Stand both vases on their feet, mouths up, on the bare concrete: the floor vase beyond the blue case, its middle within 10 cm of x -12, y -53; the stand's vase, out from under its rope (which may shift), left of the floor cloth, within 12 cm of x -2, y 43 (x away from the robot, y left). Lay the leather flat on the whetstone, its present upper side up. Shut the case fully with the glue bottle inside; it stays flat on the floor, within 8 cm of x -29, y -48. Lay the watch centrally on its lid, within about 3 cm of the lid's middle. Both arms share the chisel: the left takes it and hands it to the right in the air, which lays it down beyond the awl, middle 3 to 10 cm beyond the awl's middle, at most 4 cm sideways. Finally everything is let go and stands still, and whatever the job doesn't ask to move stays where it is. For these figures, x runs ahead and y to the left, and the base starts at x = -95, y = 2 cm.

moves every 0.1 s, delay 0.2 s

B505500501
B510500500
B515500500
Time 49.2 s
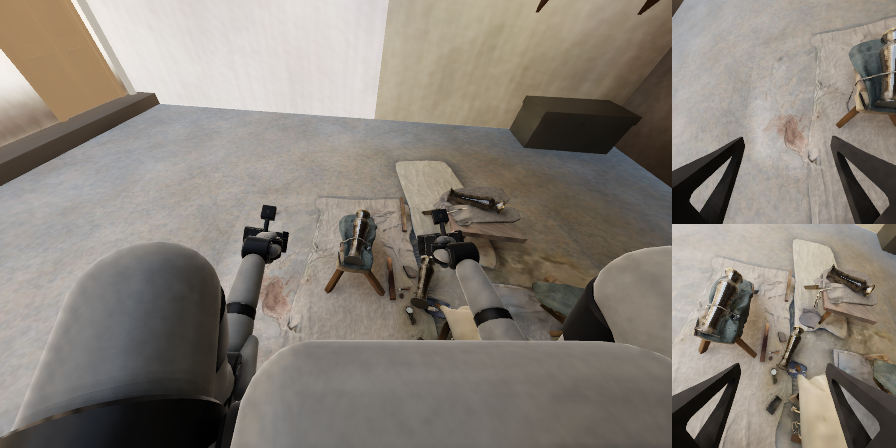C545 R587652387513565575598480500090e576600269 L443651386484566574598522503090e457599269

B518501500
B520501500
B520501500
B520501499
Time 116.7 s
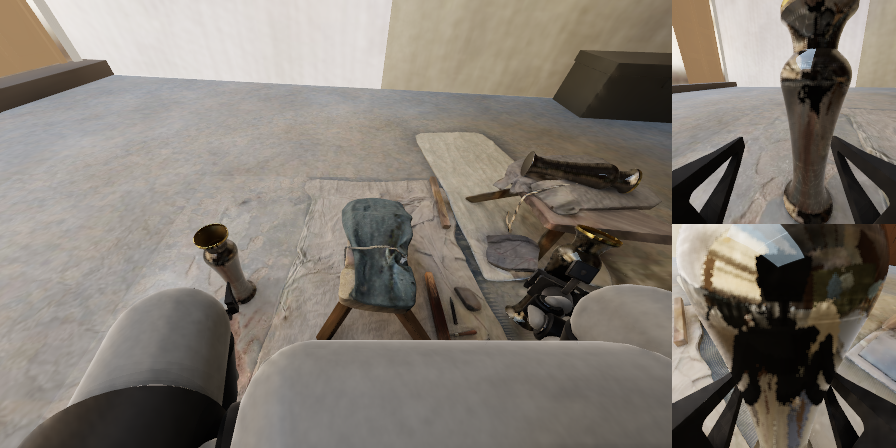C546 R660643340566526570573498432074e572608245 L413652339479482596598500522090e462609242

R515499515517504485490
R512496516513502487490
R510491517511500489490e540470558
R511485516510500490490e528491536
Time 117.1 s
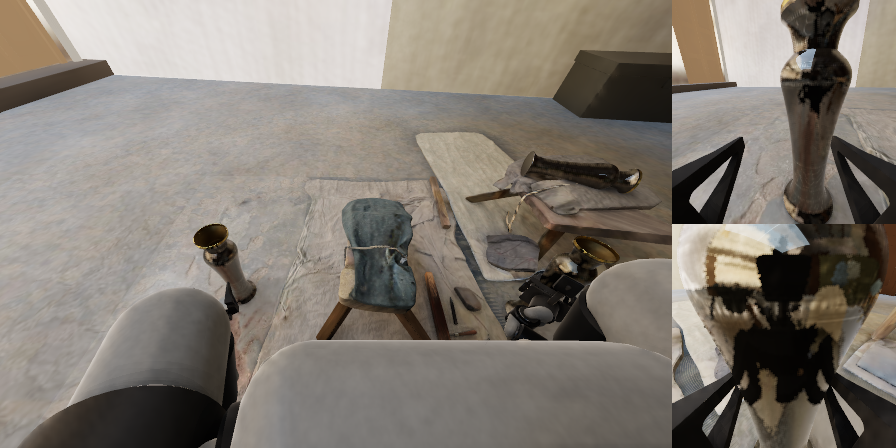C546 R664652340574505567567499426074e575604261 L413652339479482596598500522090e462610241

R513487514508500491490 L500504499
R509494509506500493490 L500510496
R505501504504501496490 L500510497
R503498504504500497490 L500507498
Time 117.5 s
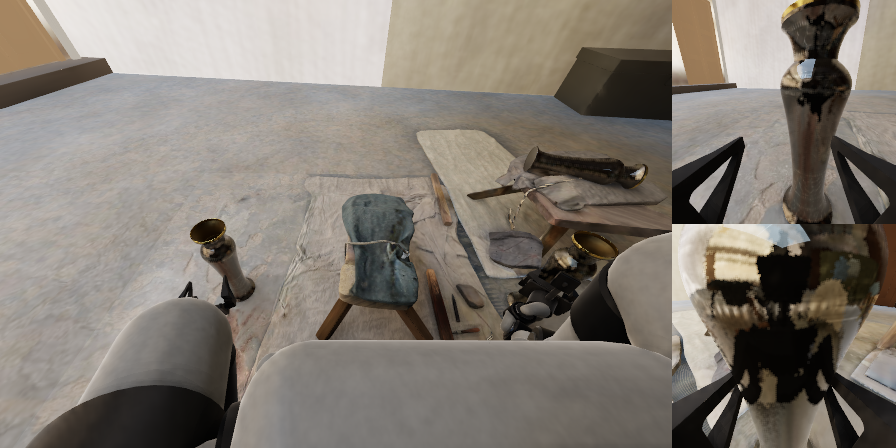C545 R666652345573496568568498427074e585599275 L414648340478481596598499522090e464613236

R503494505503499497490 L500504500
R501497505502499498490 L500503500
R501500504 L500502500
R500503504
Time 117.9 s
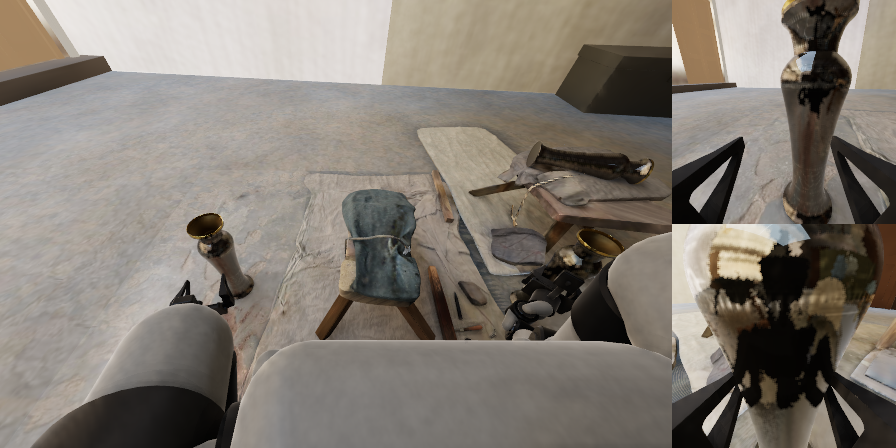C546 R664645344573493568568498426074e582595273 L410641337478482596598499522090e461609230

R499505503 L500504499
R499505502 L500505499
R498505501 L500503499
R498505500
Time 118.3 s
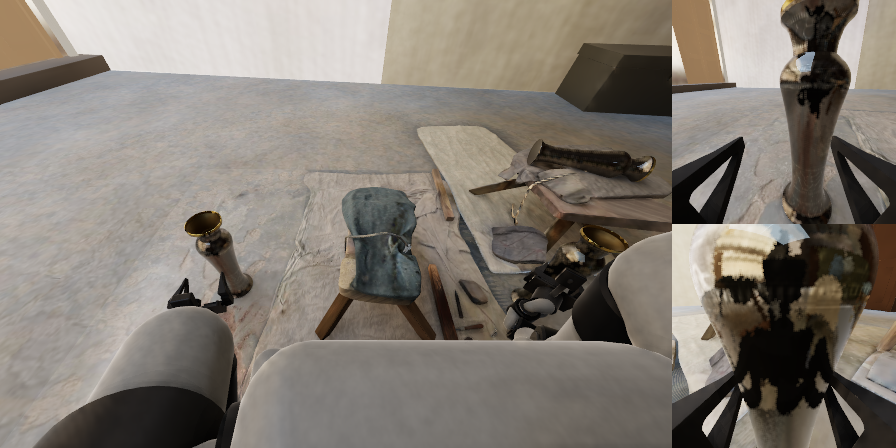C545 R666645347573490568568499427074e584596275 L411641338478482596597499523090e463610230

R498505500 L499502500
R498504500
R498504500
R497505500
R498504500
R499504499
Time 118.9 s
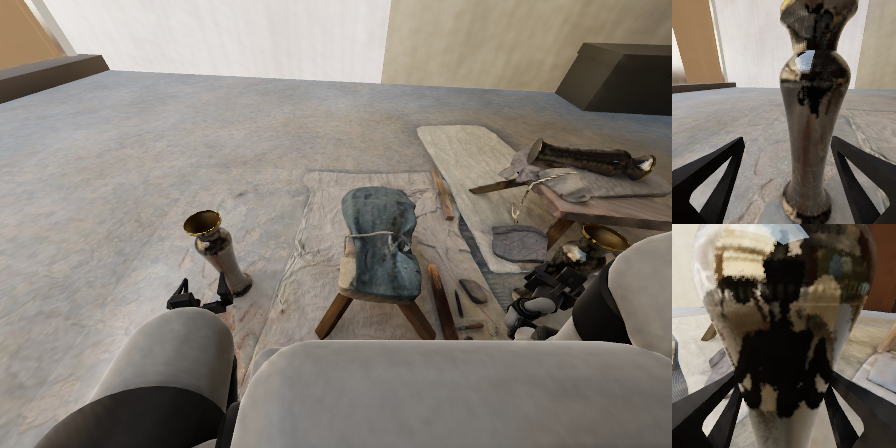C545 R666644347573490568568499427074e584596275 L411640338478482596597499523090e463610229

R498504499
R498504500
R499504499
R499504499
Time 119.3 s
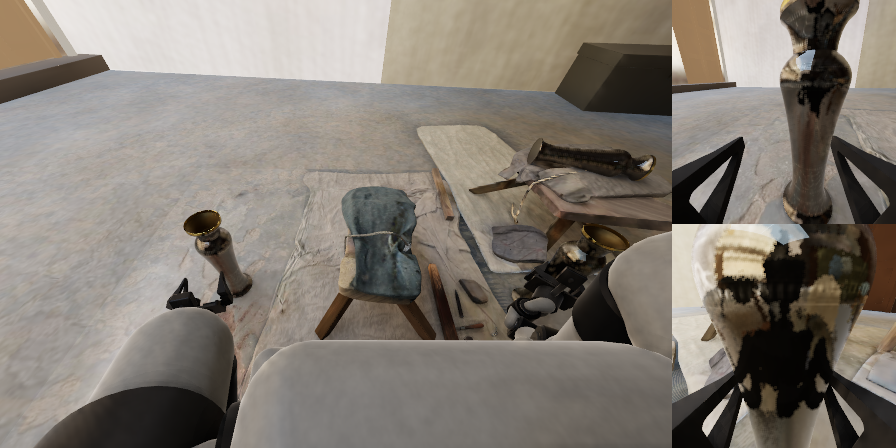C545 R666644347573490568568499427074e584596275 L411640338477482596597500523090e463610229

R499504499500500500517
R499504499500500500517
R498504500499499500515
R499504499
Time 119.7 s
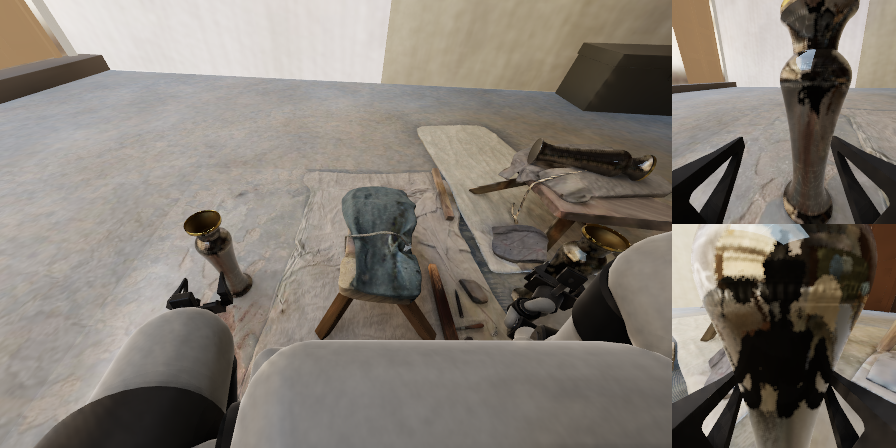C545 R665644347573490568568499427081e584596275 L411640338477482596597500523090e463610229

R500503498
R500503498
R499504499
R490502490503500497500
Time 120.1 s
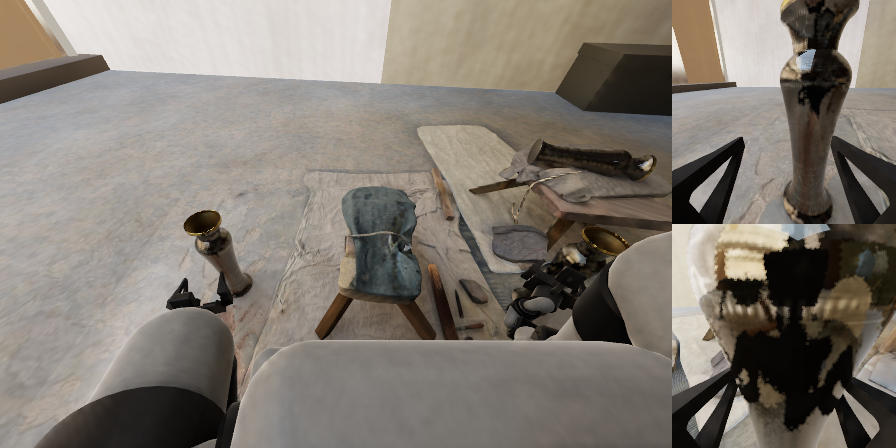C545 R665644348572490569569499427089e583597274 L411640338477482596597500523090e463610229

R480500481506500494500
R473502472504501496500
R470506469501500499500e443540449
R478506473e455526467
R480515475492498506500
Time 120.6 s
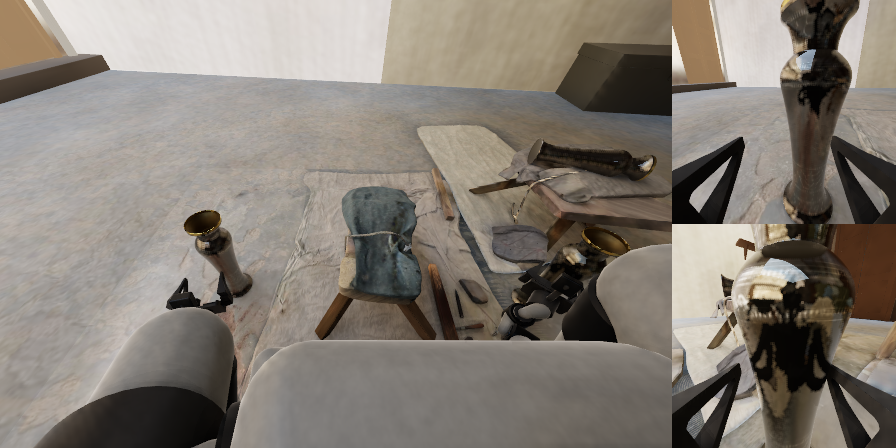C545 R660640342571480567569500427089e577603266 L411640338477482596597500523090e463610229

R482511480487495510500
R489502479490497508500
R494512481490498507500
R495512487490497507500
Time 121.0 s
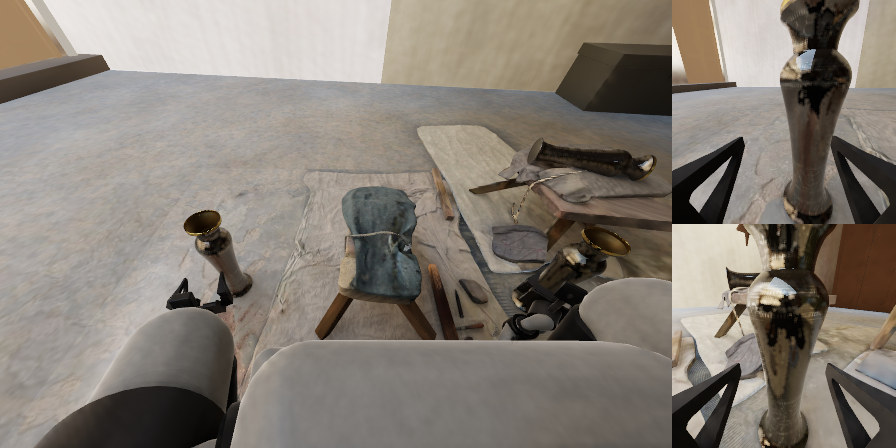C545 R653640334570492571571498429089e560611251 L411640338477482596597500523090e463610229

R497505489491496506500
R498504489491496506500
R498508488491497507500
R498507488491497507500
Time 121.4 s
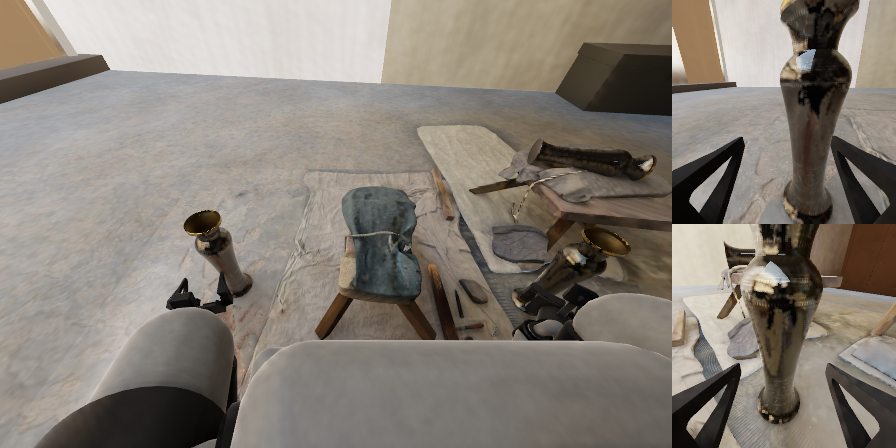C545 R652642330567508573574497433089e555612243 L411640338477482596597500523090e463610229

R498506488491497507500
R498505485489496509500
R498506482486495511500
R498504481485494511500
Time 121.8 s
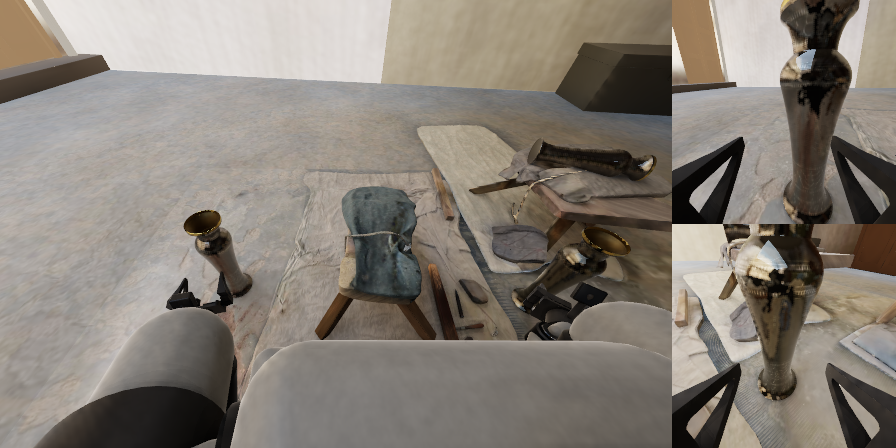C545 R651644326562528573577496437089e554612238 L411640338477482596597500523090e463610229

R498504482485494511500
R498505482486494511500
R498505482486494511500
R498507482485493510500
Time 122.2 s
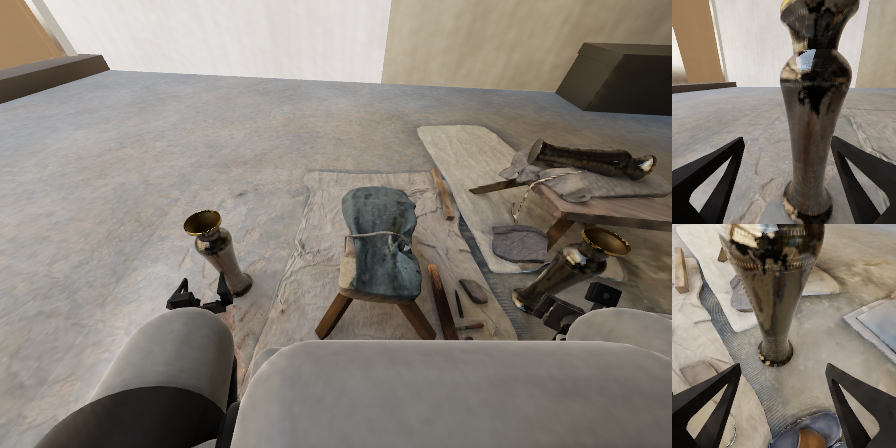C545 R650645319551551569582496442089e557611233 L411640338477482596597500523090e463610229

R498508482485493509500
R498512481484493509500
R499514481483493508500
R500516481483492507500
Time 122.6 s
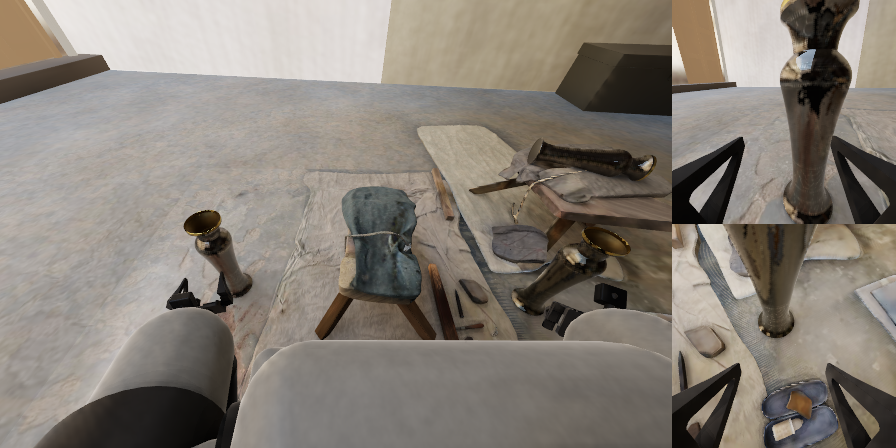C545 R648648312536572559587497451089e567609229 L411640338477482596597500523090e463610229

R499519480483492507500
R498521479483493507500
R499519481484493507500
R501513486489496505500
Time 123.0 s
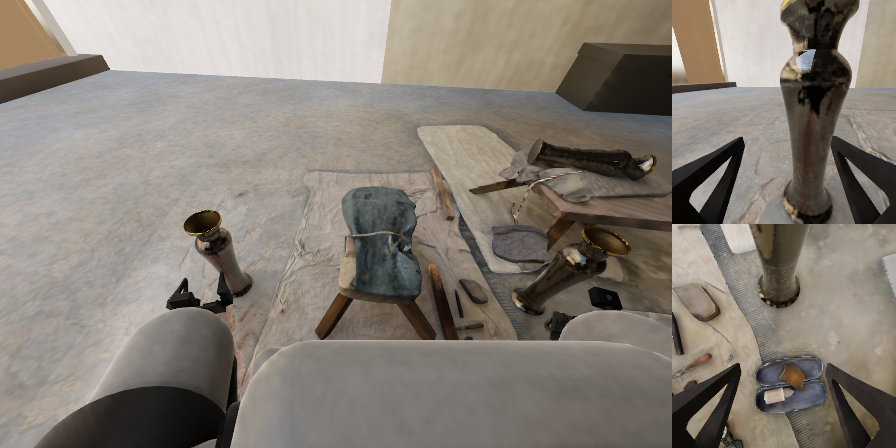C545 R647653306522587544592496461089e580605226 L411640338477482596597500523090e463610229

R501510488491497503500
R499512488491496504500
R499512488492496504500
R501509489493498503500
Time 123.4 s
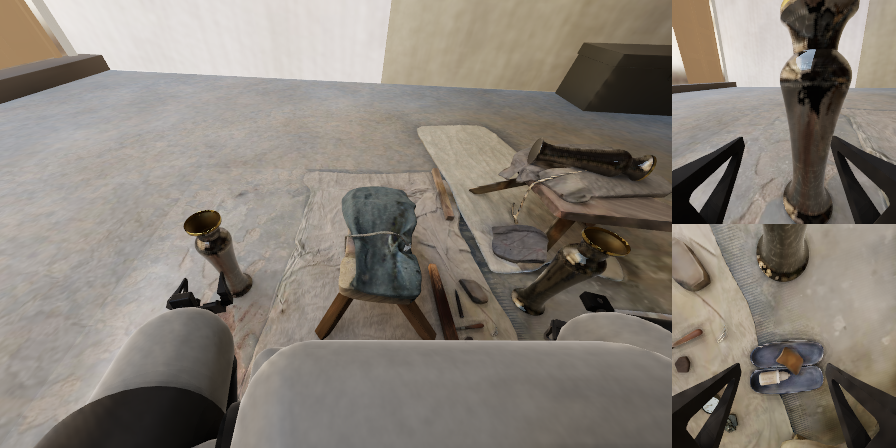C545 R646658301514594531595496468089e589601225 L411640338477482596597500523090e463610229

R499508492495499503500
R500508493495498503500
R500508492494498503500
R499508491494498503500
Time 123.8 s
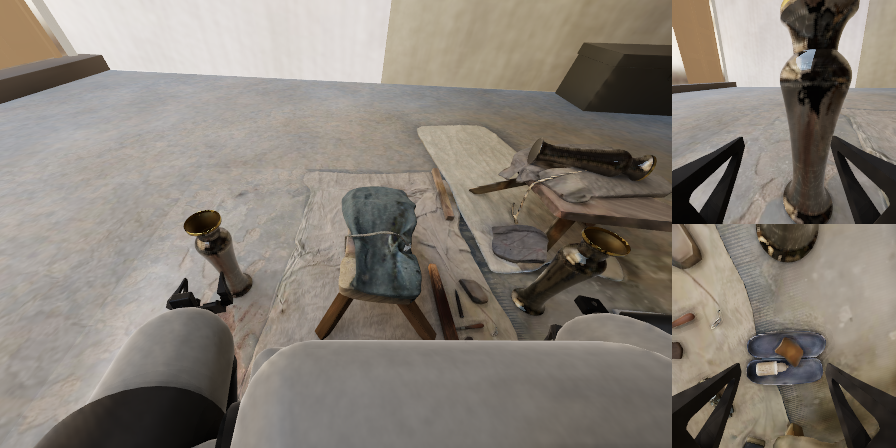C545 R646660299510597523596497472089e594598225 L411640338477482596597500523090e463610229

R499506494496499503500
R500505495498500502500
R500505496
R499504498
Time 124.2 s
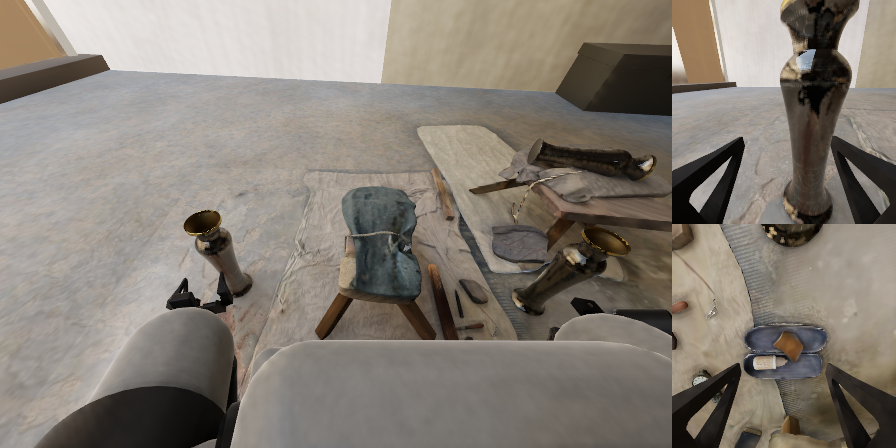C545 R646662297507598517597497474089e597596226 L411640338477482596597500523090e463610229

R499504498
R500504498
R500504497
R500504497
R500503498
R500503498
R500503498
R500503498
R500503498
R500503499
R500502499
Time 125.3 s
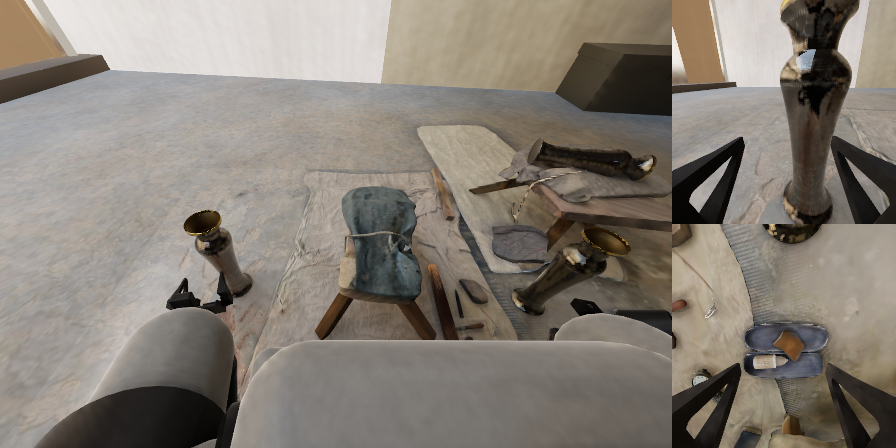C545 R646662296507598517597498474089e597596226 L411640338477482596597500523090e463610229

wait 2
R502511500496501502495
R504521500493502504495
R506525502491502505490
R509520505492502503490
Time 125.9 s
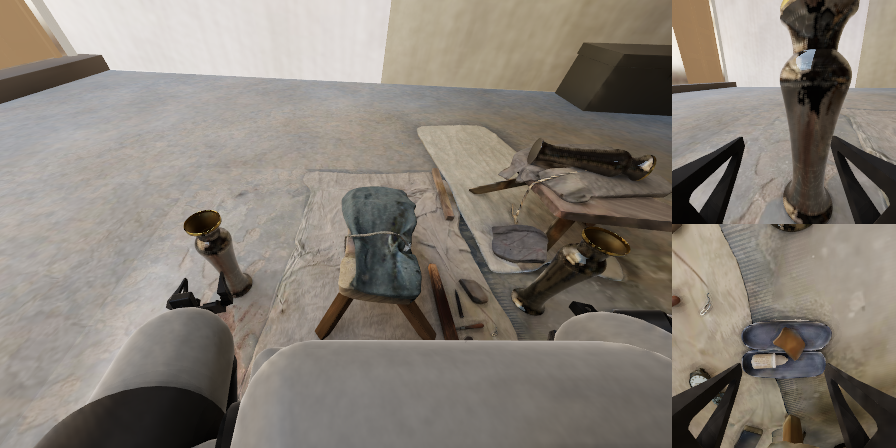C545 R646666295504599513596500473086e598595228 L411640338477482596597500523090e463610229

R508512506495501502490
R506509506498500501493
R505510505499500500500
R502508504
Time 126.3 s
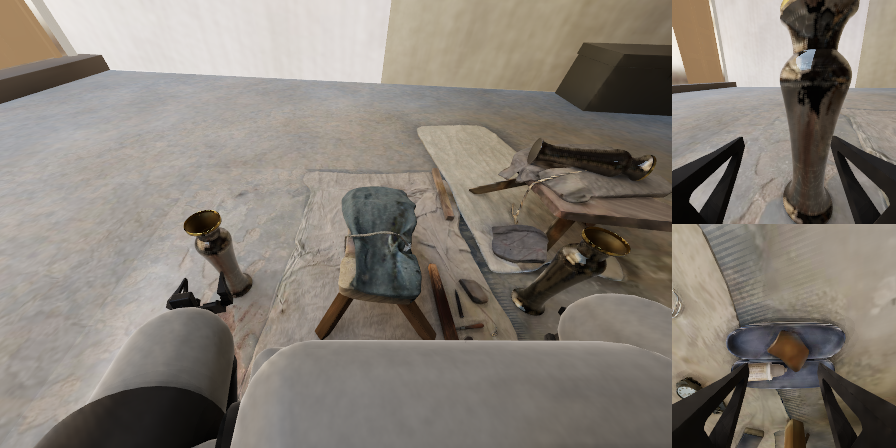C545 R647674295498600502595503470071e602594237 L411640338477482596597500523090e463610229

R502507504
R502508504
R501510501
R502509501
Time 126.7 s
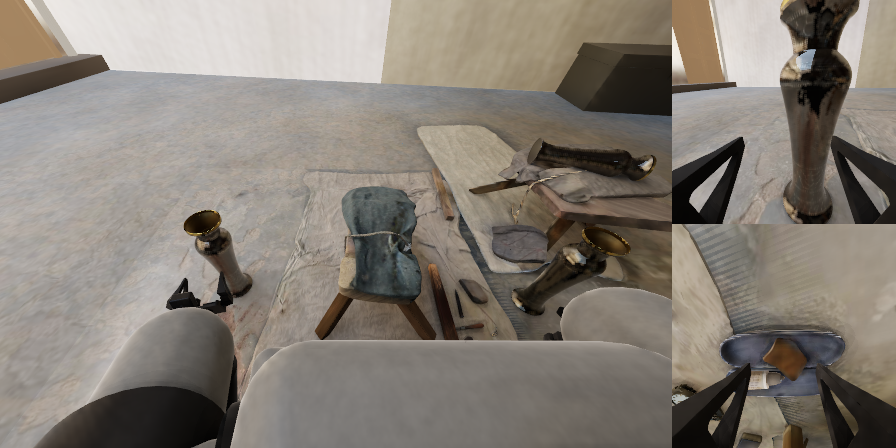C545 R648678296497600501595503470068e602594241 L411640338477482596597500523090e463610229

R503509503
R502509503
R502507503
R502504502
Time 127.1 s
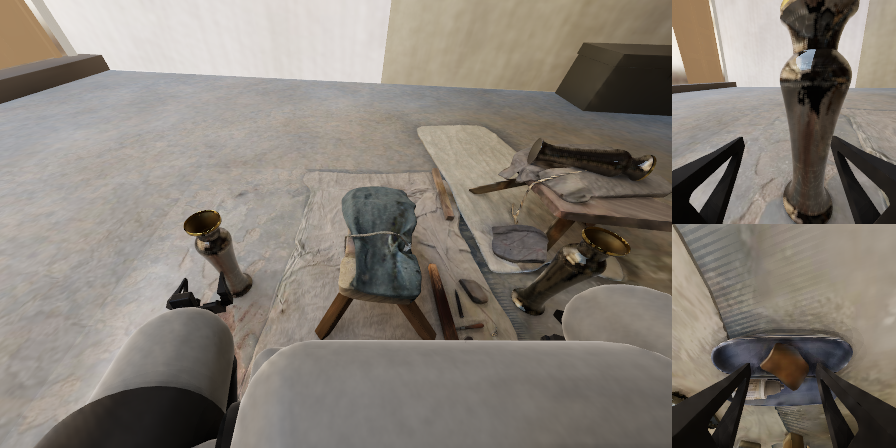C545 R648680295497600501595503470068e602594242 L411640338477482596597500523090e463610229

R502502502
R502501502
R502501502
R502501502
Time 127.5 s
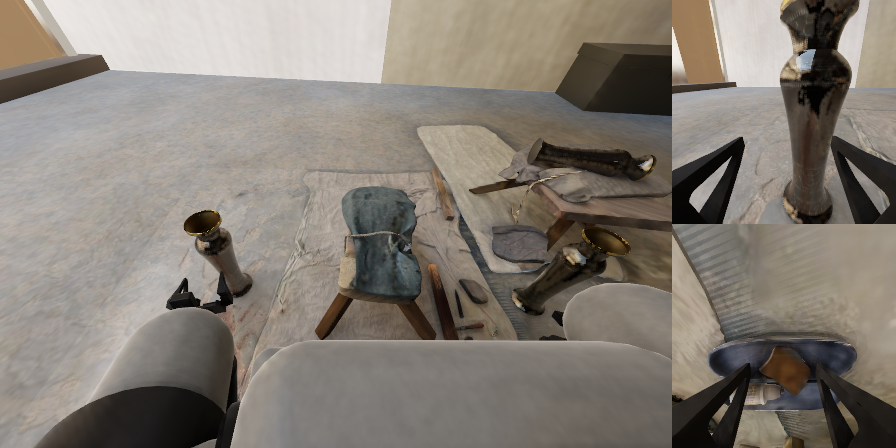C545 R648682295497600501595503469068e601594242 L411640338477482596597500523090e463610229

R502501502
R502501502
R502501502
R501501502
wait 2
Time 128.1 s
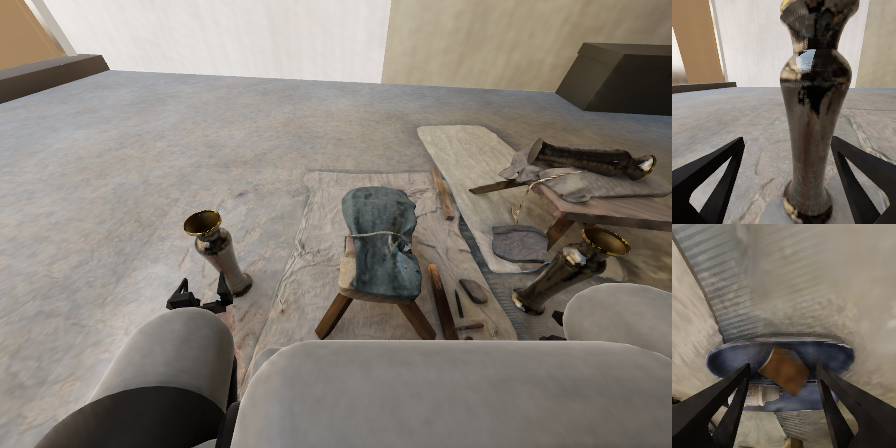C545 R648682295498600501595502470068e601595242 L411640338477482596597500523090e463610229

hold
R500502500500500500495
R500503500500500500495
R500503500500500500495
R500503499499500500495
R500502498499500500495
